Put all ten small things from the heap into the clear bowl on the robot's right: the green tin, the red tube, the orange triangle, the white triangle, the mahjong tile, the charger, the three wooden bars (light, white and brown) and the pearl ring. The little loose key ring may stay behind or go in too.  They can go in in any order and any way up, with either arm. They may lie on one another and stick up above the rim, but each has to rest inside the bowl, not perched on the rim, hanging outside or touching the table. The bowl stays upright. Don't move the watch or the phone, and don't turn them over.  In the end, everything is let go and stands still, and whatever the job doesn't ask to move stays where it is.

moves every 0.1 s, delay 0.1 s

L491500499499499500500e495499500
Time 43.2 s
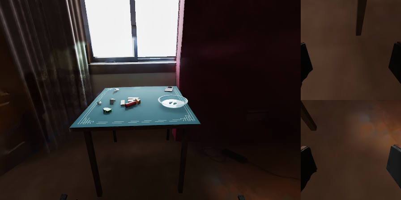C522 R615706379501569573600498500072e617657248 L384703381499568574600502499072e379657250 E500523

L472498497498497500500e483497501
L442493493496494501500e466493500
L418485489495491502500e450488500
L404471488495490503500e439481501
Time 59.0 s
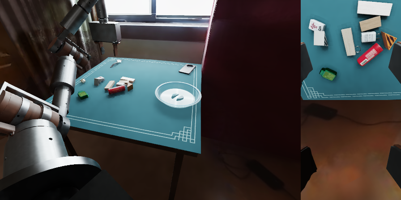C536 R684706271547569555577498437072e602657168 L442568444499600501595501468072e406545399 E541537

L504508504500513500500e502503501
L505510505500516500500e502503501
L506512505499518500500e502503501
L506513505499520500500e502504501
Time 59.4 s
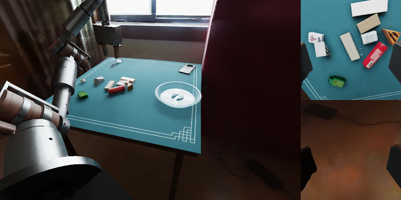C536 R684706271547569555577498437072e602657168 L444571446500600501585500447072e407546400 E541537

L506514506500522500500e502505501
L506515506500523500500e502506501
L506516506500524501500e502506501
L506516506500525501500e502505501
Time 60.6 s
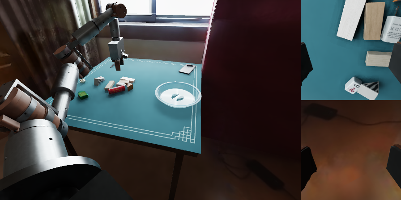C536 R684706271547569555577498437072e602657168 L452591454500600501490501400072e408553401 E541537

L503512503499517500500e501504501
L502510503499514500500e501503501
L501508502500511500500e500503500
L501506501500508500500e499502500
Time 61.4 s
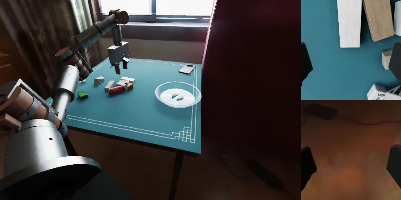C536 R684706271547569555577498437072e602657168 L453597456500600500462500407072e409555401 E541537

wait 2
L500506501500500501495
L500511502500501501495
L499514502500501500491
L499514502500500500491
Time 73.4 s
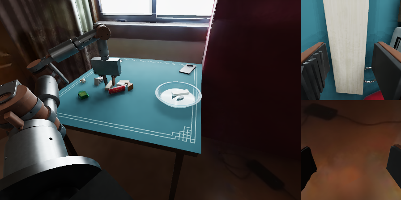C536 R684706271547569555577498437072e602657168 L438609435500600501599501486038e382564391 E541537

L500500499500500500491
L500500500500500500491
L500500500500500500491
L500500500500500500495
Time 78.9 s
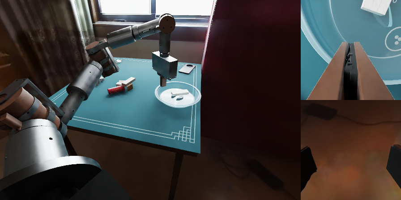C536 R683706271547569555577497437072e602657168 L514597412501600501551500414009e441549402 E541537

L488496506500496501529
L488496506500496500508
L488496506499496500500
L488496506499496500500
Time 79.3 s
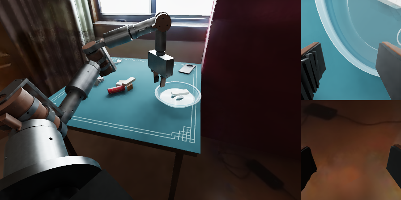C536 R683706271547569555577497437072e602657168 L508596414500600501556501417047e437549402 E541537

L489496505500496500500
L489496505500496500500
L488497506500496500500
L487497506500496500500
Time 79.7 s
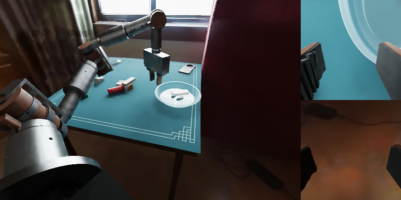C536 R683706271547569555577497437072e602657168 L503595416500600500561500421047e434549403 E541537

L487497506500496500500
L488498506500496500500
L488498506500496500500
L487497506500495500500
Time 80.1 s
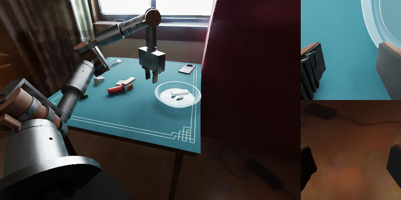C536 R683706271547569555577497437072e602657168 L498594419500600500565500424047e429549403 E541537

L490498505500496500500
L490498505500497500500
L488498505500496500500
L487499506500495500500
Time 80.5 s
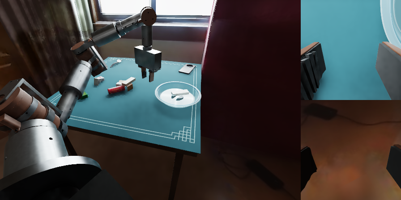C536 R683706271547569555577497437072e602657168 L493593421499600500570500428047e426550403 E541537

L487499506500496500500
L488498506500496500500
L488498506500496500500
L487498506500496500500
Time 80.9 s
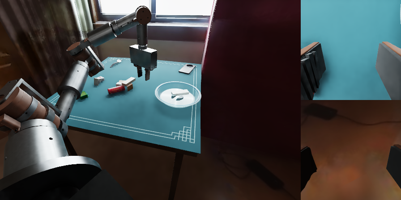C536 R683706271547569555577497437072e602657168 L488592423499600500574500433047e422550403 E541537

L490499505500496500500
L490500505500496500500
L488500506500496500500
L488500506500496500500
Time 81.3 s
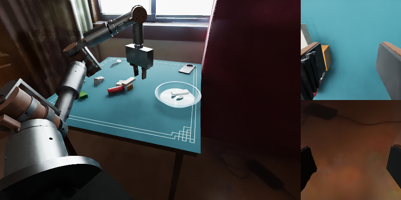C536 R683706271547569555577497437072e602657168 L483592426499600500578500437047e418551402 E541537

L489500505500496500500
L490500505500497500500
L491500505500497499500
L492499504500497499500
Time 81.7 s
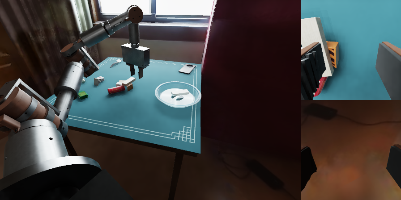C536 R683706271547569555577497437072e602657168 L478592428499600500581500441047e415551402 E541537

L492499504500497500500
L494500503
L496500502
L496500502500498500500
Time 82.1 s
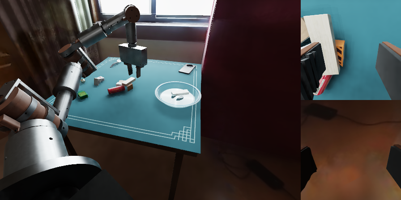C536 R683706271547569555577497437072e602657168 L476592429500600500583500444047e413552402 E541537

L495500502
L495500502500498500500
L496500502
L497501502
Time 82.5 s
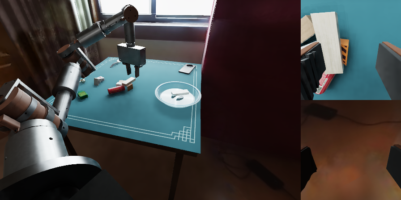C536 R683706271547569555577497437072e602657168 L474592430500600500584500446047e411552402 E541537

L497501501500499500500
L497500501
L497500502
L497500501500499500500
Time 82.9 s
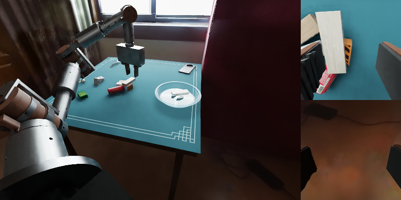C536 R683706271547569555577497437072e602657168 L472592431500600500585500447047e411552402 E541537

L497500501
L498500501500499500500
L498500501
L498500501
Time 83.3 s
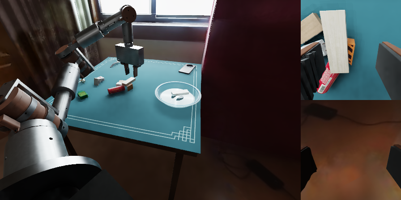C536 R683706271547569555577497437072e602657168 L471592431500600500586500448047e410553401 E541537

L498500502500499500500
L497500501
L497500501500499500500
L498500501
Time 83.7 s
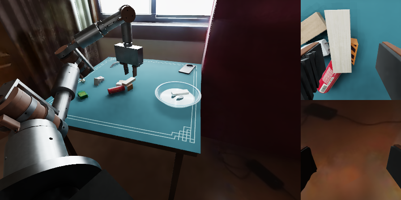C536 R683706271547569555577497437072e602657168 L470592432500600500586500449047e409553401 E541537

L499500501
hold
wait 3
L496505501500499500500
L492509501
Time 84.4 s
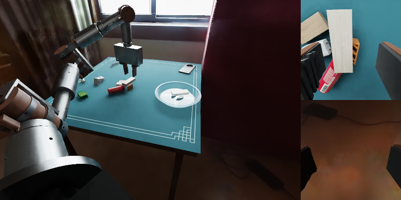C536 R683706271547569555577497437072e602657168 L469592432500600500587500450047e408553401 E541537

L490511501501499500500
L493509501
L497509501
L499511500
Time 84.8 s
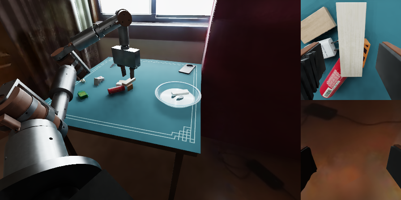C536 R683706271547569555577497437072e602657168 L466596432500600501587501451047e405555401 E541537

L499511500
L499508500
L500507500499500500495
L500507500500499500495
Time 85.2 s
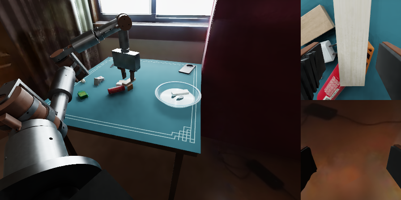C536 R683706271547569555577497437072e602657168 L466600432500600501587500451045e403557400 E541537

L500505500500499500491
L500503500500500500491
L500502500500500500491
L500501500500500500491
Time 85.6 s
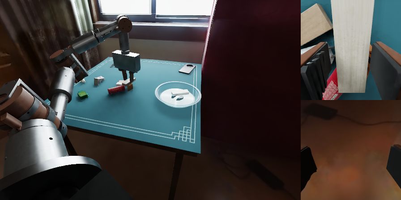C536 R683706271547569555577497437072e602657168 L466601433500600501588500452032e403557400 E541537

L500500500500500500491
L500500500500500500491
L500500500500500500491
L500500500500500500495
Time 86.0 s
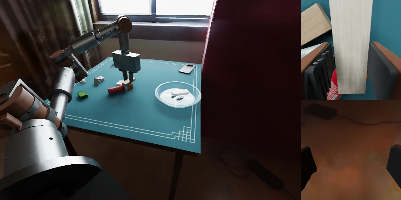C536 R683706271547569555577497437072e602657168 L466601433500600501588500452030e403557400 E541537

L500500500500500500495
L500500500500500500495
L500500500500500500506
L500497500
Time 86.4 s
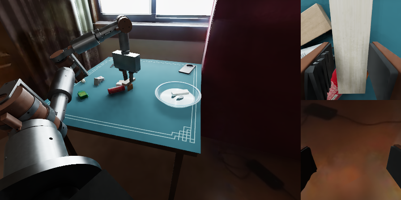C536 R683706271547569555577497437072e602657168 L466601433500600501588500452031e403557400 E541537

L500493500
L500489500
L500486500
L501485500
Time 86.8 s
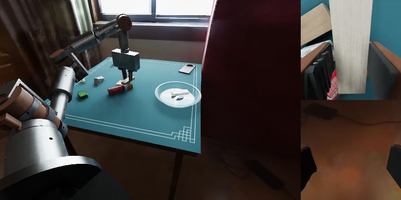C536 R683706271547569555577497437072e602657168 L465599433499600501588501452031e403556400 E541537

L501489500
L501495500
hold
hold
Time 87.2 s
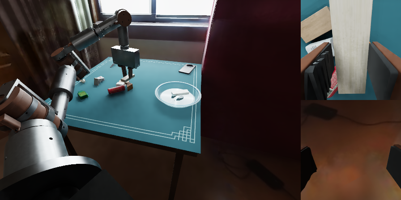C536 R683706271547569555577497437072e602657168 L466595433500600501588501453031e405555401 E541537

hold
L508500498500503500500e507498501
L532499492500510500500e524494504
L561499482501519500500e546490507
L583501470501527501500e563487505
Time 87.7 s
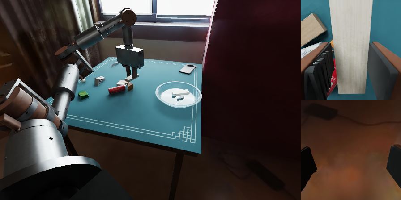C536 R683706271547569555577497437072e602657168 L475594430500600501582500443030e413553401 E541537

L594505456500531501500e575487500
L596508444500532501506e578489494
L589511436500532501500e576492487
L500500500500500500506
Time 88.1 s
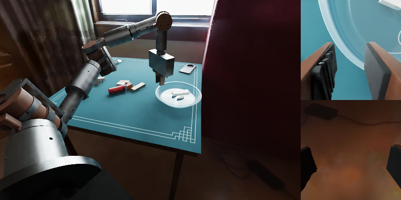C536 R683706271547569555577497437072e602657168 L515596411500600501548501412025e440548402 E541537

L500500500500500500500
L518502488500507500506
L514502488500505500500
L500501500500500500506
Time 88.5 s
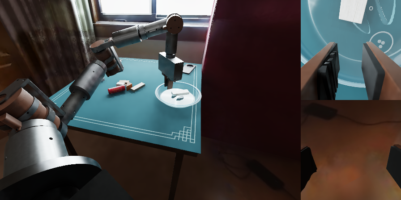C536 R684706270548569555577497437072e602657168 L520597407500600501542501409020e447548400 E541537

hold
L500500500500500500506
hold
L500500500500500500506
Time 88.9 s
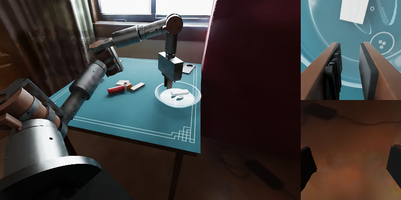C536 R684706271548569555577497437072e602657168 L520597408500600501542501409016e447548400 E541537

hold
L500500500500500500506
hold
L500500500500500500506
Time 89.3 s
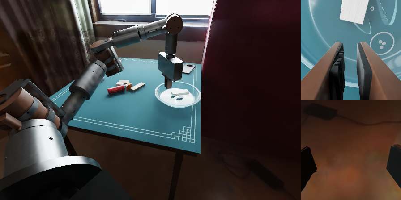C536 R684706271548569555577497437072e602657168 L520597408500600501542501409011e447548400 E541537

hold
L500500500500500500506
hold
L500500500500500500506
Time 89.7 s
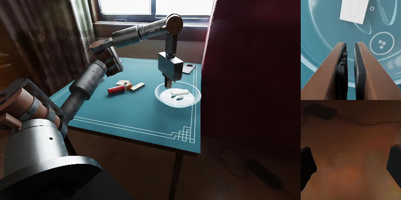C536 R684706271548569555577497437072e602657168 L520597408500600501542501409006e447548400 E541537

hold
L500500500500500500506
hold
L500500500500500500506
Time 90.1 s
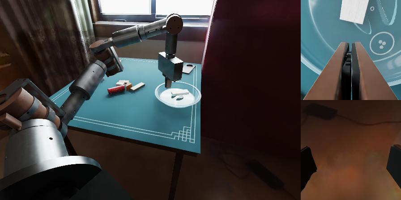C536 R684706271548569555577497437072e602657168 L520597408500600501542501409001e447548400 E541537

hold
L500500500500500500506
hold
L495499503500498500540
L490499506500497500540
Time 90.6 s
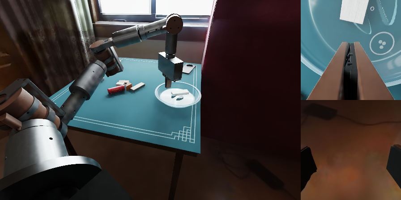C536 R684706271548569555577497437072e602657168 L519597408500600501543501410009e446548401 E541537

L487499508500496500529
L487499508499496500508
L488499508499496500500
L488499508500496500500
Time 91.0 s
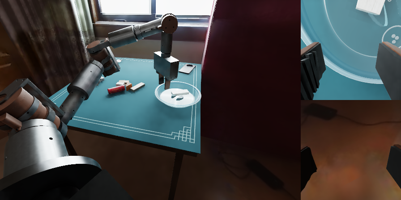C536 R684706271548569555577497437072e602657168 L514597411500600501548501412047e442548401 E541537

L488499507500496500500
L493499504
L493499505500498500500
L489499507500497500500
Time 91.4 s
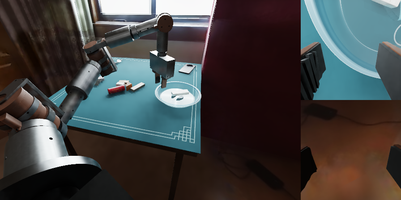C536 R684706271548569555577497437072e602657168 L510597413500600500552500414047e439549402 E541537

L487500508500496500500
L488499507500496500500
L493499505
L492500505500498500500
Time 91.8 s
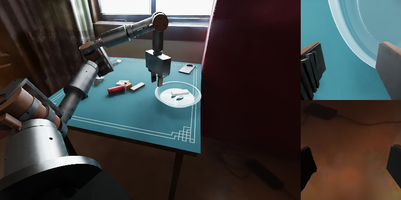C536 R684706271548569555577497437072e602657168 L506597416499600500556500417047e435549403 E541537

L489500506500497500500
L488499507500496500500
L488499508500496500500
L492499505
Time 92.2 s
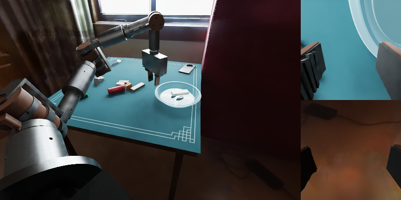C536 R684706271548569555577497437072e602657168 L501597418499600500560500420047e432550403 E541537

L492500505500498500500
L490501507500497500500
L488501508500496500500
L488500507500496500500
